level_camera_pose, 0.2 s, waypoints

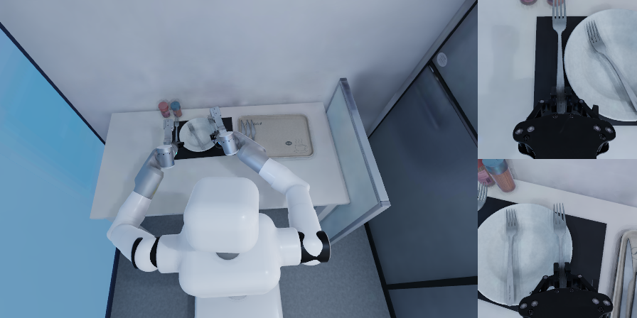R -118 1082 729, -27 68 68, 92 -1 38, 9. L -319 1092 675, -8 72 69, 100 1 10, 12. Camera 1165, -1 88 47, 100 1 0
R470770432473568568592499538009 L420773419492572569600501510012

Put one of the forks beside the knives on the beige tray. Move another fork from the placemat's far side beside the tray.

R483772431478568570595499531000 L432770420493570571600501510000
